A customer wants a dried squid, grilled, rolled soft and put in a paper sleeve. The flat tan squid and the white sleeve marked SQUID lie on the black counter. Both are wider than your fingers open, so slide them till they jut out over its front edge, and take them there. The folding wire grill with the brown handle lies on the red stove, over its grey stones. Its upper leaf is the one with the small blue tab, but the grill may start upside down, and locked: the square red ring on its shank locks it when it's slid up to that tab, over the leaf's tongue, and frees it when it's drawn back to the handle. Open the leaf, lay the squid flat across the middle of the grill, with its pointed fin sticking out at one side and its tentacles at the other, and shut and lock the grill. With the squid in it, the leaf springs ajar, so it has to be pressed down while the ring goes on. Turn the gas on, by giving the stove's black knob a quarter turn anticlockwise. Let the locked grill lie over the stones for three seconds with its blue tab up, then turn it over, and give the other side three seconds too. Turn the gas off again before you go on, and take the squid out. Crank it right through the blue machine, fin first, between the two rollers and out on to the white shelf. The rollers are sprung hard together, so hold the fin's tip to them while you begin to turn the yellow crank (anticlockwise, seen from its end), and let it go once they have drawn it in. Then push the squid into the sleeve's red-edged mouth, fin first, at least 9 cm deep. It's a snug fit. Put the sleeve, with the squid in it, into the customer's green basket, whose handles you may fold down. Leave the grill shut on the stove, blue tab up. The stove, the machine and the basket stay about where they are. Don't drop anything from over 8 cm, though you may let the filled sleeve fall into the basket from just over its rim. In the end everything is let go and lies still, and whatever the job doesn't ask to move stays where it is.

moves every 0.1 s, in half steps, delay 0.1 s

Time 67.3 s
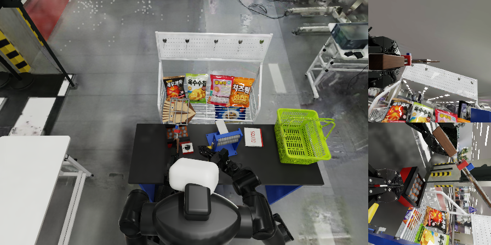C558 R513792386430526566569500573000e594774263 L483773384504459591521589540024e449778248

L525622492460470527490e511506515
L529608494462478521490e507514535
L528586496469486511490
L524574498472488504490
L516546501480492500490e501512532
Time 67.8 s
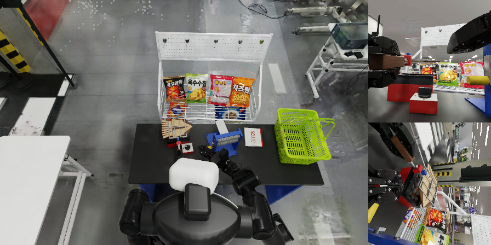C558 R513792386430526566569500573000e594774263 L485804382486494599499600506024e453779251

L516520503490498499490
L510504505496500500490
L504500502e484508523
L504500500498500500522e482508521
L506500503500502500522
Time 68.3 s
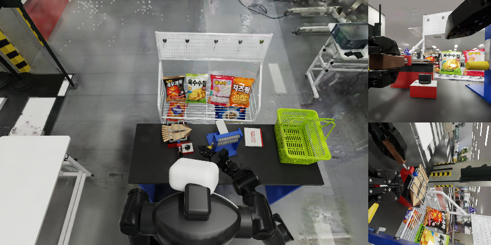C558 R513792386430526566569500573000e594774263 L487807382485500599499600500025e452781255

L506500501500502500519
L502500500500500500509
hold
hold
hold
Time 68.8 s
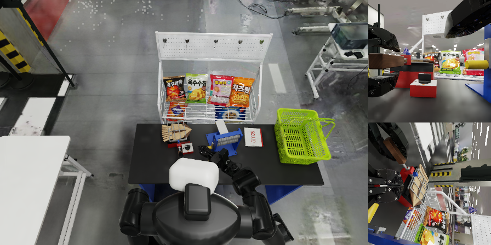C558 R513792386430526566569500573000e593774264 L487807382485500599500600500045e449781256

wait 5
R490494503 L490500497
R481488506 L476500494
R459490531 L451500490e434500502
R443498553500496500500 L435502486500502500500e411498502
R438512571 L461494513504532502500
R441522581 L487494537504558500500
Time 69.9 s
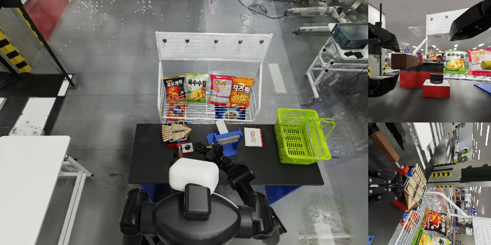C558 R504793395429526566568501573000e588777273 L479807381495500600502600500045e434779258

R450524570 L478494542506554503500
R457518556 L482486541508544503500
R473512538 L490492527504530502500
R482506523 L488494519502518502500
R491502511e506496519 L497496508502508500500
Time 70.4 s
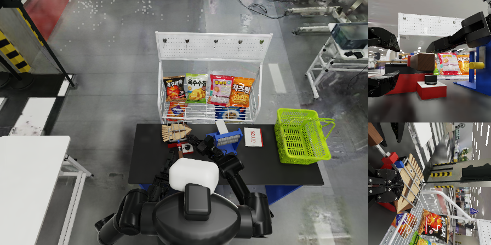C558 R495798408429526565568501573000e580779287 L477807389531497595502600503045e408772267

R496498504e511494511 L494498505
hold
hold
hold
R496512502502498498500
R494524503
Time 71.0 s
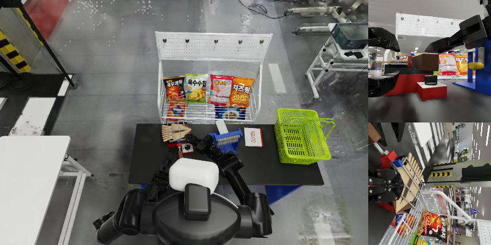C558 R494798409429526565568500574000e580779288 L476806390531496595501600503045e407772268

R496532502 L512498505
R496528500500498500500 L521498510
R498524500e509496509 L531500517
R498522500e511496509 L536502521498498502500
R500520498 L531500517
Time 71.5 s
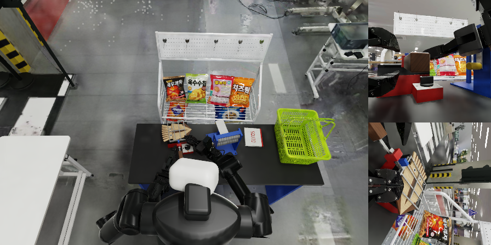C558 R493803409428524565567499574000e580779289 L482806393530497595500600503045e410774270

R502518496 L525498510
R502518496 L510502505500500500479
R502518496 L504500500500500500479
R503518494 L500502498500500500484
R503518494 L500502498500500500493
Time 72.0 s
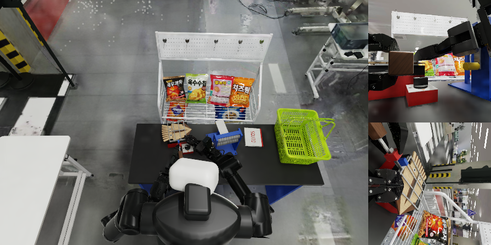C558 R493803410428524565567499574000e581778290 L485806394530497595501600503029e413776271

R503518494 L500500500500500500495
R503518494 L500500500500500500495
R503518494 L500500500500500500495
R503518494 L503500490500500500505
R503518494 L504500480
R504518496 L505500470
R504518496e512496505 L505500466
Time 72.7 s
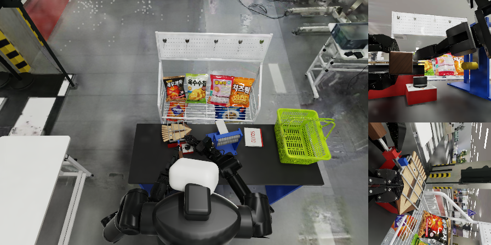C558 R493803410428524565567499574000e581778290 L485806392530497595501600503029e413776270

R505518494e514494505 L505500468
R503518494 L504500472
R502518496 L503500484500502500514
R504518496 L503500494500502500514
R504518496 L500502496500500500511
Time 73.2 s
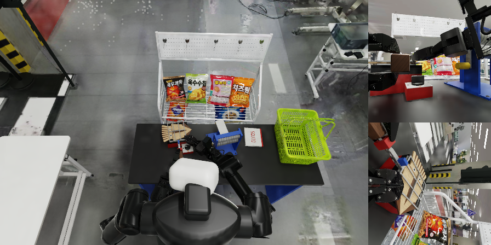C558 R493803409428524565567499574000e582778291 L486806387531496595501600503038e413775267

R504518496 L500502498500500500505
R504518496
R504518496 L500502498
R504518496
R504518496
R504518496
R504518496
R504518496
R504518496
R504518496
R504518496
R504518496
R504518496
R504518496 L491502493
R504518496 L481502486
